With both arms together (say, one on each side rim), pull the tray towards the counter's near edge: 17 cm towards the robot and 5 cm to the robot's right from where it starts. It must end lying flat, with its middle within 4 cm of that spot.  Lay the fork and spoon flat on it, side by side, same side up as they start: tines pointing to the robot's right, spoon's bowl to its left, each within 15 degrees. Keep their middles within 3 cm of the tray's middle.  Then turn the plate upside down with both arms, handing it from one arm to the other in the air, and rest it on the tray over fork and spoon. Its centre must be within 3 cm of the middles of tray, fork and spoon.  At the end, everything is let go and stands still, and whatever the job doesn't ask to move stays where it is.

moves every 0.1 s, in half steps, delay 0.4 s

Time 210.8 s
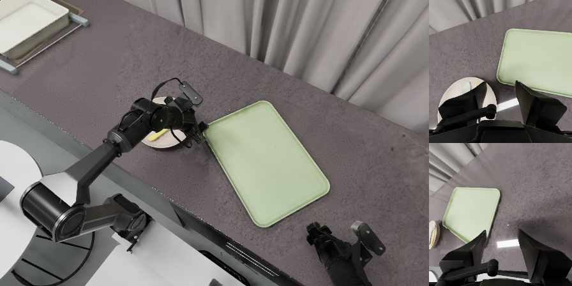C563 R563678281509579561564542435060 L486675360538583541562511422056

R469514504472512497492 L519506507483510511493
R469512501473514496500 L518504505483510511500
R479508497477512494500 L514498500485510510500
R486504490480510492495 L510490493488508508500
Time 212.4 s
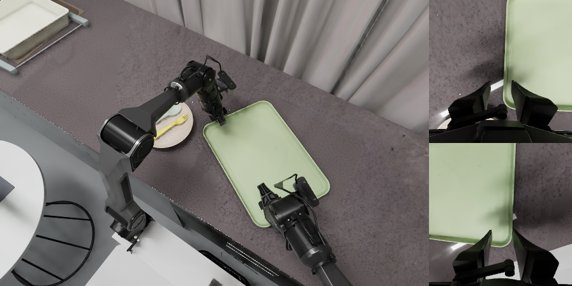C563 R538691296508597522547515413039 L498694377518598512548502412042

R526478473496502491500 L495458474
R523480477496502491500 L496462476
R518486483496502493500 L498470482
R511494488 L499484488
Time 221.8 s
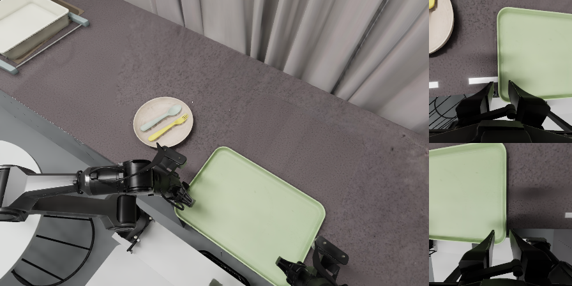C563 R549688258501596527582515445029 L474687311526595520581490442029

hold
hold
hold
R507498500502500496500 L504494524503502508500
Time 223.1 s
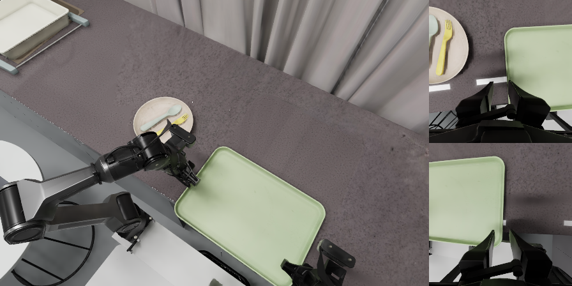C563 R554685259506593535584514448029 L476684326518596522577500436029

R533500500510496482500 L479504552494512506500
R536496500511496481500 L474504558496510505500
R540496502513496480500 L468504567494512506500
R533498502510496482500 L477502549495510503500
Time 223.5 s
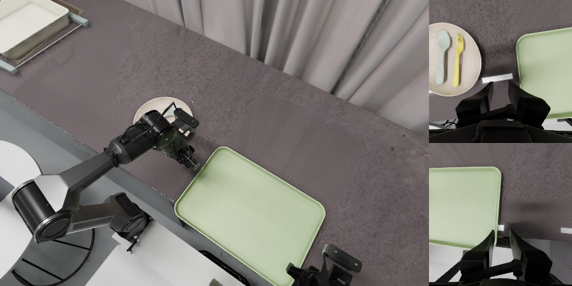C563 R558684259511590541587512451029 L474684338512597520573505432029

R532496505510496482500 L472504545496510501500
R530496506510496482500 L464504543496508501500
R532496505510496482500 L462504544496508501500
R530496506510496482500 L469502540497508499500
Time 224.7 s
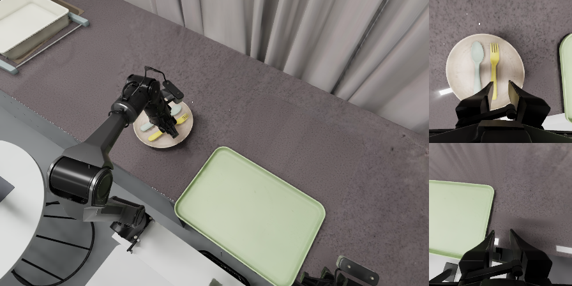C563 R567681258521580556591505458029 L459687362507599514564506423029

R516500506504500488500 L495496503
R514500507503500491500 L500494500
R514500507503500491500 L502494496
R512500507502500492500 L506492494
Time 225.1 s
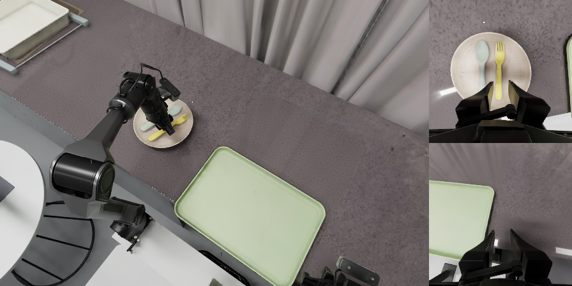C563 R568681258522579557591505458029 L456688364507599513563506423029

R510502508502498492500 L507492493
R507500507502498492500 L509492492
R504500507 L509492492
R502500506 L506494491
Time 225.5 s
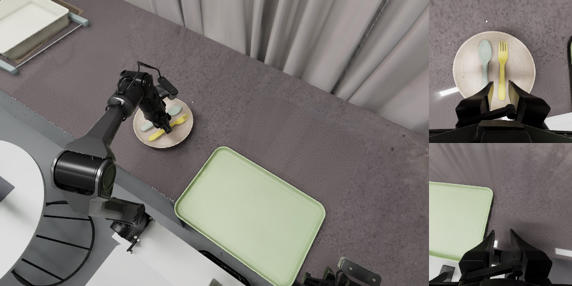C563 R569680258523579557591504458029 L455688365507599513563506422029

L503494493
L501494494
L501496494
L499498496
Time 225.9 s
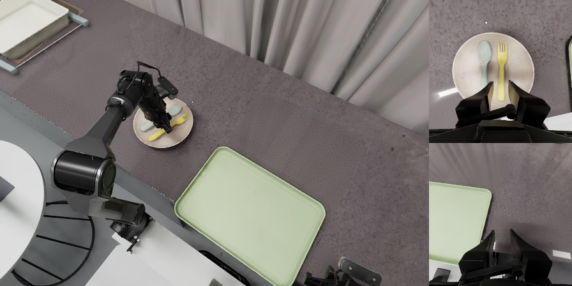C563 R570680259526577558591501459029 L456688365509599513563504422029

hold
hold
hold
L502516503494502502500
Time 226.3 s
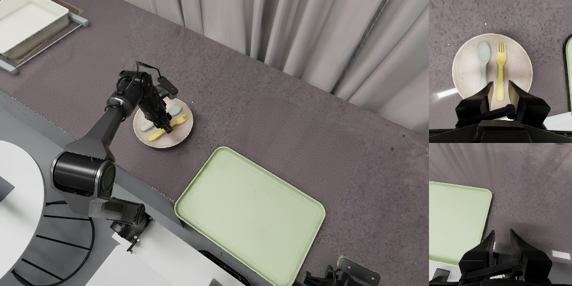C563 R570681259526577558591501459029 L456687365510599513563504422029

L506530508489502502500
L505554511486502504500
L506572513485500503500
L505562511491500501500
L504548507
L504530502
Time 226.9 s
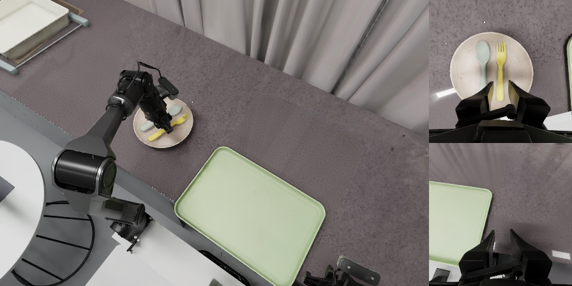C563 R570681259526577558591501459029 L456689365509599510563502422029

L503520501
L502516499498502501470
L502512499498502501470
L503512498498500501485
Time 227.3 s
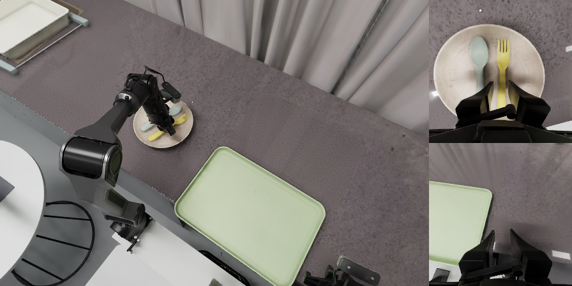C563 R570681259526577558591501459029 L456697367508599506563499422029

L503512498497500502486
L503512498497500502486
L501510497497500502487
L501498497500500500490
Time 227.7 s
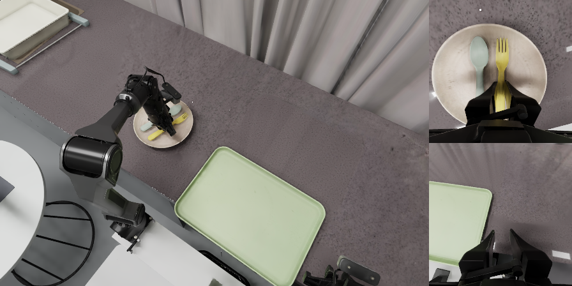C563 R570681259526577558591501459029 L457698367509599506563499422014

L502484499503500501490
L500456500507500500490
L500430500513500498490
L500422500515498497490
L497430499513498498490
L497456499509498499490
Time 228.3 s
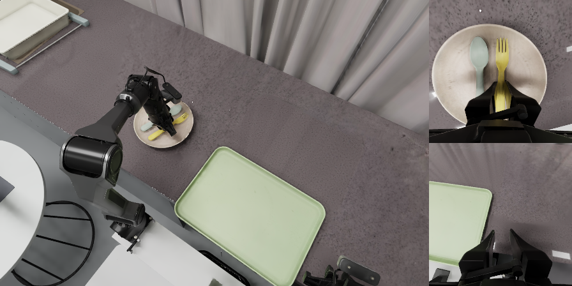C563 R570681259526577558591501459029 L457698367509599507563500422014

L497472502507498500490
L497482502
L497484502
L497484502
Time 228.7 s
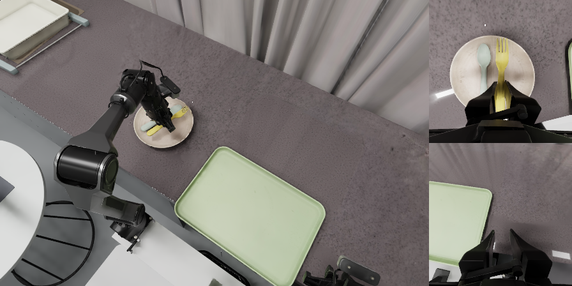C563 R570681259526577558591501459029 L457689367510599512563503422014

L497484502
L497486502
L497492502
L498496501
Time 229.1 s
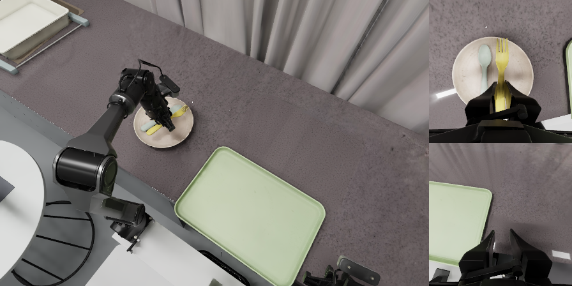C563 R570681259526577558591501459029 L457688367510599513563503423014

hold
hold
L524496496500510500490
L547492491503518501490
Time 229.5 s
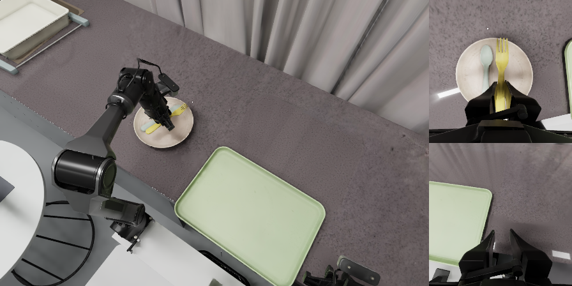C563 R570681259526577558591501459029 L457686367510598514563505423014

L569492481503528501490
L579494474502532499490
L581494470503532498490
L581494466502532499490
L580496461502532499490
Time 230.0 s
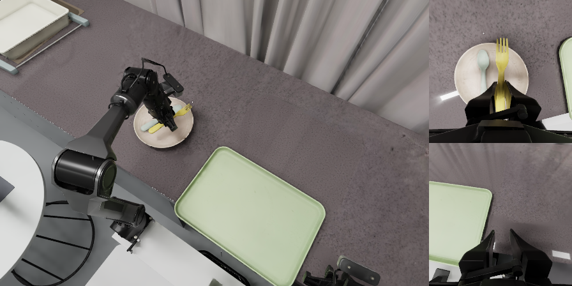C563 R570681259526577558591501459029 L462685366511598514558506419014

L579498460502532499490
L576502455500534500490
L573506451500534500490
L572508450498534501490
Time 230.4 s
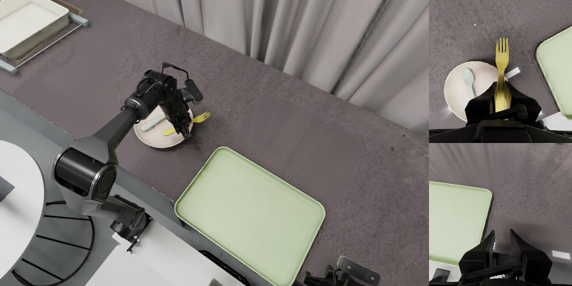C563 R570681259526577558591501459029 L475684361514598513542506410014

L548510468498522501490
L546512465497522502490
L551514454498526504490
L562516442498532504490
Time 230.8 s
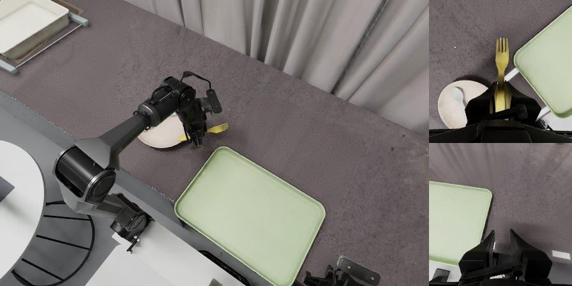C563 R570681259526577558591501459029 L487683353517598511524507403014

L545514459497522502490
L541514456497522502490
L544514447498526504490
L553516431498532504490
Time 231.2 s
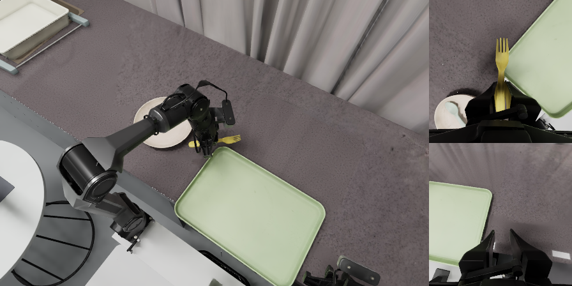C563 R570681259526577558591501459029 L496684346518598508510506401014

L537514451498522504490
L533514449497522502490
L535514441498524504490
L542514426498530504490
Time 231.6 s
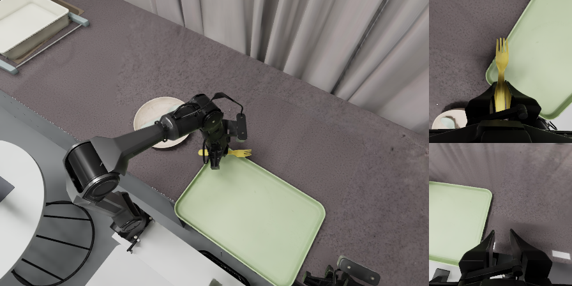C563 R570681259526577558591501459029 L503685337517598504495505400014

L531512446499522503490
L526512442499522503490
L526514435499526503490
L530514422498530504490
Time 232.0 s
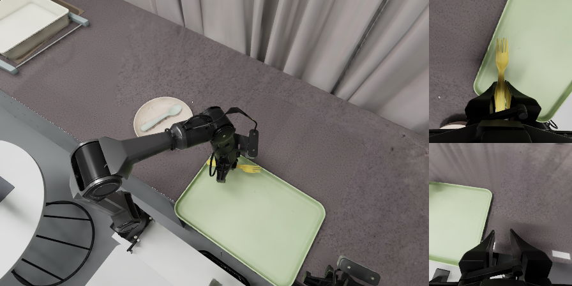C563 R570681259526577558591501459029 L509687328517599501481504402014

L524512441499522503490
L520516439499522503490
L517520431498526504490
L519522420498530504490
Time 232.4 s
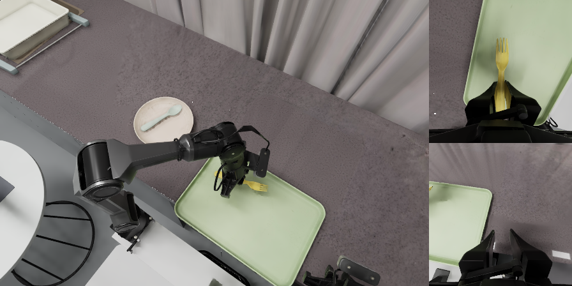C563 R570681259526577558591501459029 L514688317515599498467504406014

L516540427499528506490
L514556433498524508490
L508546458499516506490
L502544477499510506490
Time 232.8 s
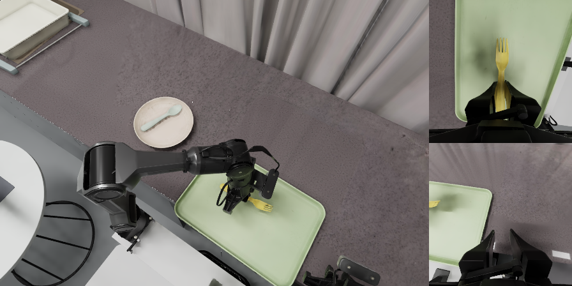C563 R570681259526577558591501459029 L516690306513599496454502411014

L498540489499506506490
L497530492499504506514
L496522493499504503513
L496512493499504503510
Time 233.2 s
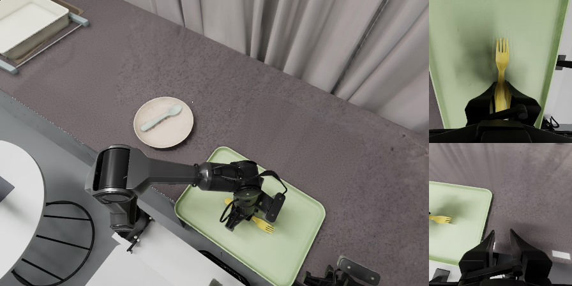C563 R570681259526577558591501459029 L519696297509599494444500417014

L496510493
L497510495
L497510495
L498486497499504498500
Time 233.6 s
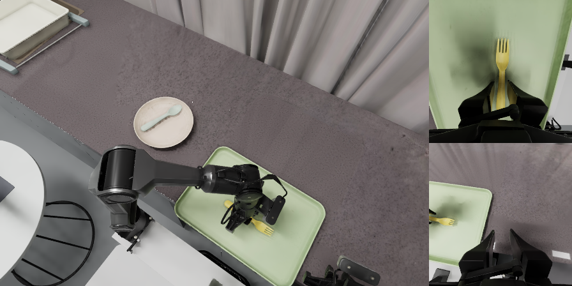C563 R570681259526577558591501459029 L519699297508600494444499417025

L497460499500502493500
L496440501499500488500
L497424499500500486500
L497442499501500490500
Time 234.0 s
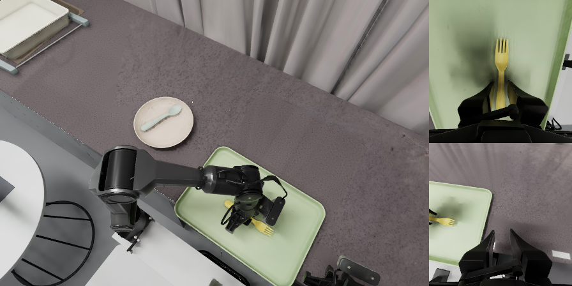C563 R570681259526577558591501459029 L519699297507600494443499418026

L497466499
L498484501
L501488502
L501488502
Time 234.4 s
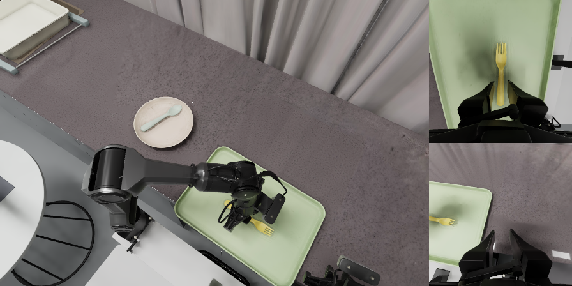C563 R570681259526577558591501459029 L519692297512599494442502418026

L501488502
L501490502
L501494502
hold
hold
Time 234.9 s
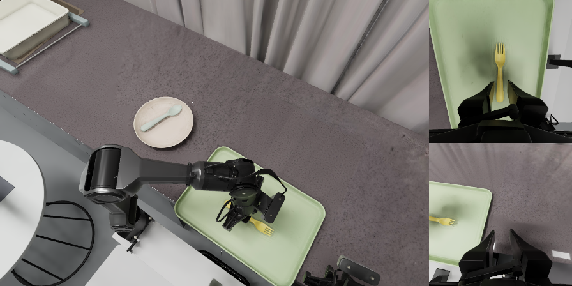C563 R570681259526577558591501459029 L518690296513599494442502418026

hold
L497496531501488497500
L495494561501480497500
L495496554502482499500
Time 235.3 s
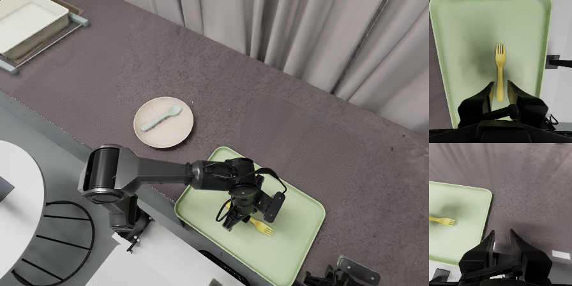C563 R570681259526577558591501459029 L518689296513599494442503418026

L491500559502482499500
L486500567502478499500
L483498583502474499500
L484502566501480502500
L480504564501480502500
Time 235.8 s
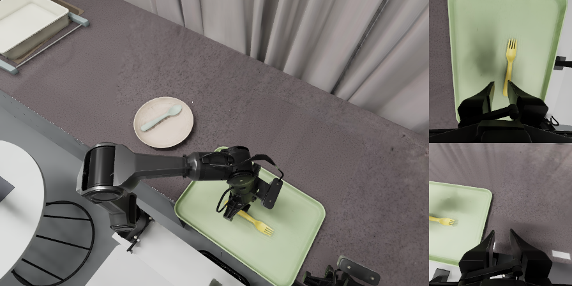C563 R570681259526577558591501459029 L518688304515599496450504414026

L474502570503480501500
L469502580503476501500
L474504563503482501500
L469506561501482502500
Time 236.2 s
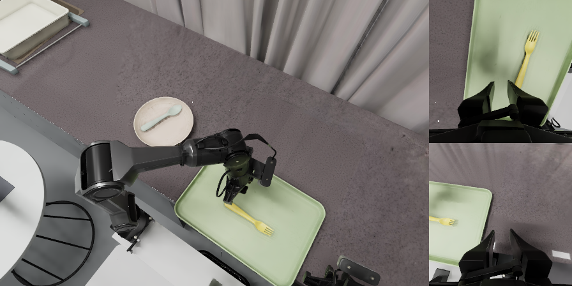C563 R570681259526577558591501459029 L516687315517599499462505408026

L462506566501480502500
L456504575503476501500
L465506556501482502500
L462506554502482503500
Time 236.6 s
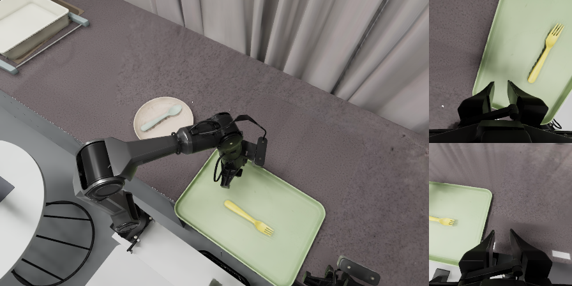C563 R570681259526577558591501459029 L512686326517599502475507403026

L456508560502478503500
L447506569502476503500
L456508553501482502500
L452508551501482502505
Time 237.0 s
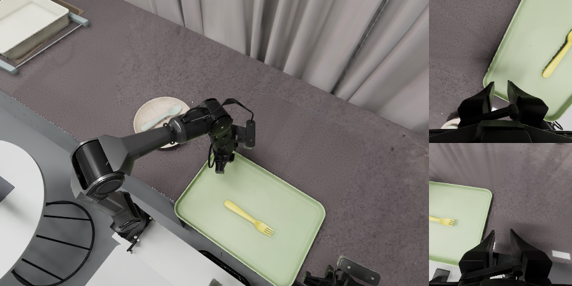C563 R570681259526577558591501459029 L506685337517598505488508401026

L444508554502478503505
L439508560502476503500
L452508546499482503500
L448508544499480503500
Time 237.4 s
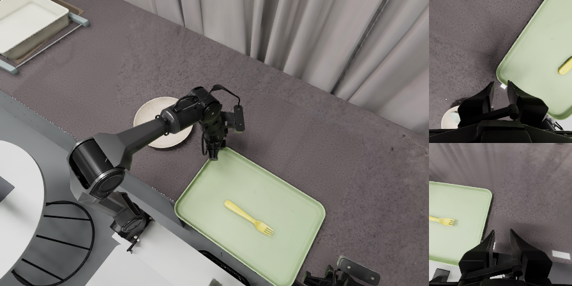C563 R570681259526577558591501459029 L499685347515598509501509400027

L439510545499478503500
L428510550501474504500
L443510537499482503500
L441510534499482503500
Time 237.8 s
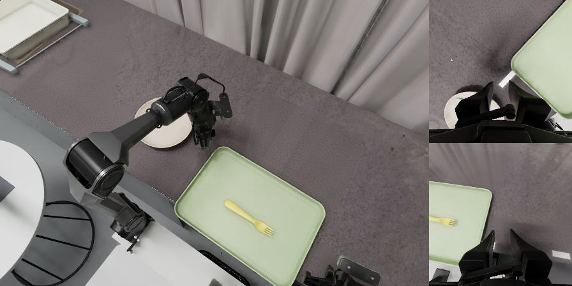C563 R570681259526577558591501459029 L490685355513598511514509401030

L432510535499480503500
L422512537499476503500
L439510528499482503500
L437510525499480503500
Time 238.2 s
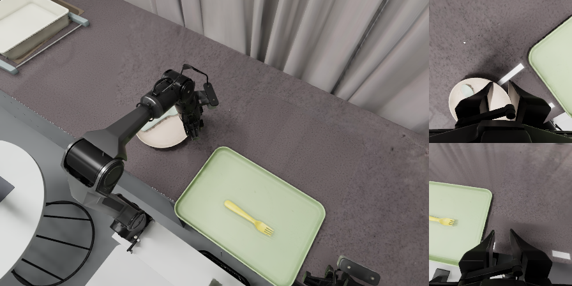C563 R570681259526577558591501459029 L481685362511599513528510404030

L430510525498478504500
L427510524498478504500
L434512520498482504500
L457512511498490504500
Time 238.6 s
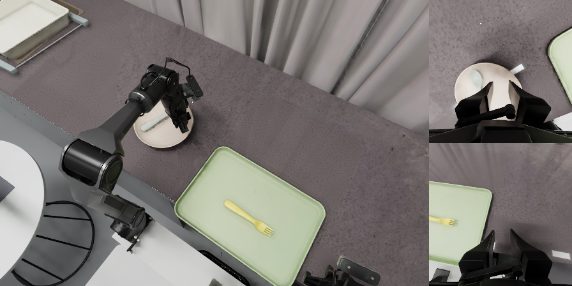C563 R570681259526577558591501459029 L470686368508599515540510409030

L464512507498492504500
L466514506498492504500
L466514506497492502500
L467514505497494502500
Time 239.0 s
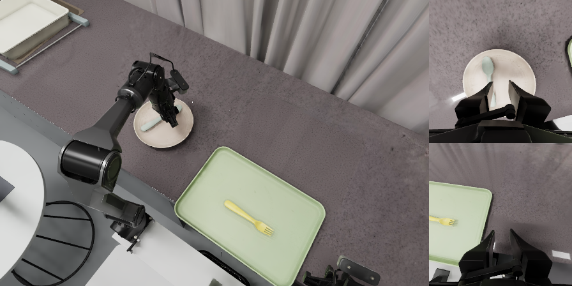C563 R570681259526577558591501459029 L460685372505599516551511415030

L472512504497494502500
L476514504
L478514503497496502500
L478514503497496502500
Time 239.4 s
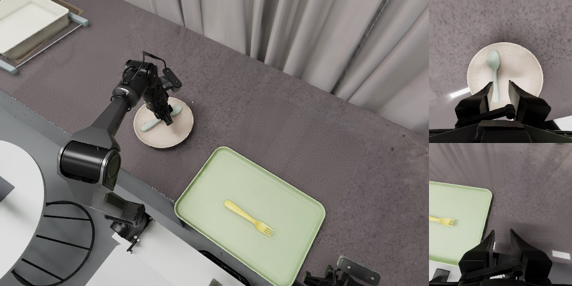C563 R570681259526577558591501459029 L455685373504599516556511418030

L479514502
L486514500
L490514499
L494514499
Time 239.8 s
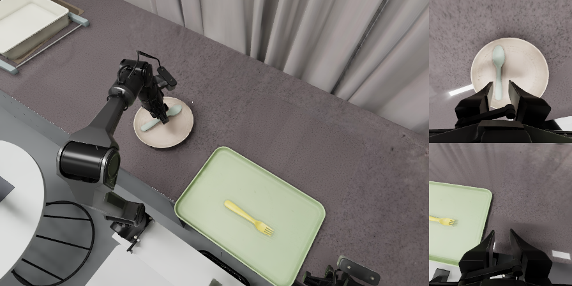C563 R570681259526577558591501459029 L452685374503599516559511420030

L494514499
L494514499
L494514499
L494514499
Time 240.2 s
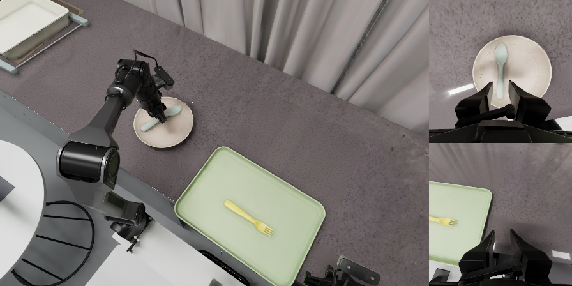C563 R570681259526577558591501459029 L451685374503599516560511421030

L497510499
L498506501
L499502503
L499502503
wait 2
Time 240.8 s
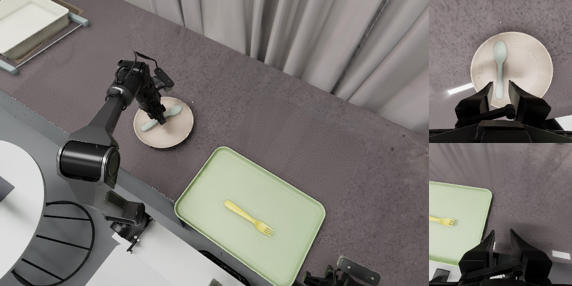C563 R570681259526577558591501459029 L450687373502599515559510420030

hold
hold
L502514506496498501500
L504528509489498502500
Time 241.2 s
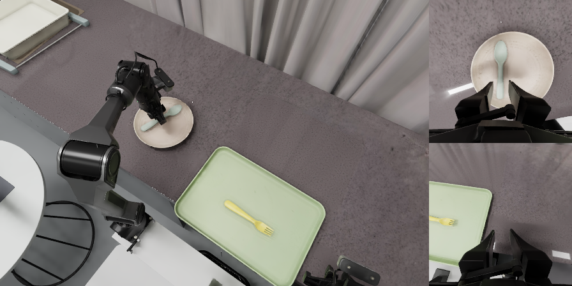C563 R570681259526577558591501459029 L450687373502599515559511420030

L506550513481498503500
L507560514476496504500
L506548508481496503500
L506532501485498503500
L506510498493498500500
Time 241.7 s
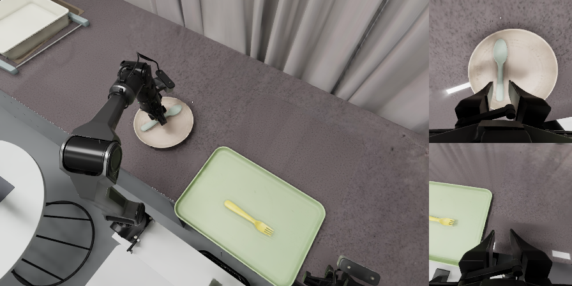C563 R570681259526577558591501459029 L450691374501599510559507420030

L506500498
L504498495497498499469
L506498494497498499469
L506498494497498499484
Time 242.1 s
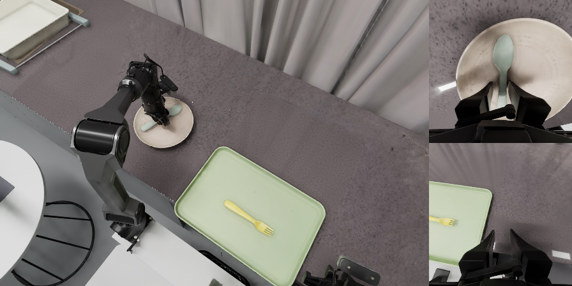C563 R570681259526577558591501459029 L450700376499600500560500420030

L506498494497498499485
L506498494497498499485
L505484497504500499490
L504472499509500499490
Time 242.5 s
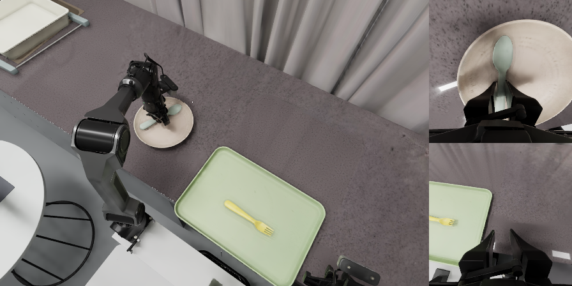C563 R570681259526577558591501459029 L450700376499600500560500420016

L503444501519500497490
L501420502528500496490
L500422500528500496490
L499436498524500496490
